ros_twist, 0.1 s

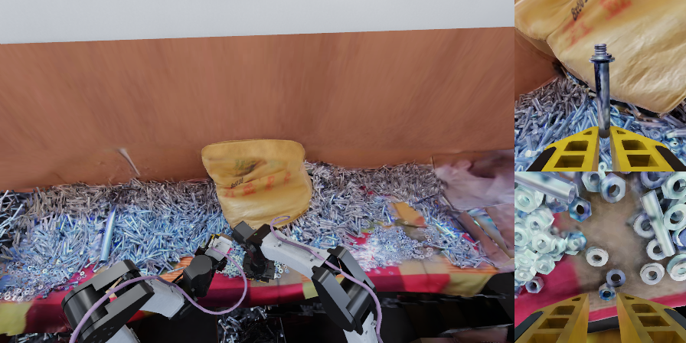R 252 -6 343, -5 6 -100, -12 -99 -5, 21. L 343 127 422, 97 -15 -19, -22 -90 -38, 7. Camera -63 -19 1189, 69 3 -73, 6 -100 1

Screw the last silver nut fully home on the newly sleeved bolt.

right_twist: {linear: {x: -0.005, y: 0.000, z: -0.002}, angular: {x: 0.00, y: 0.00, z: 0.00}}
right_gripper: {position: 0.022}
left_twist: {linear: {x: 0.000, y: 0.000, z: 0.000}, angular: {x: 0.00, y: 0.00, z: 0.00}}
left_gripper: {position: 0.000}
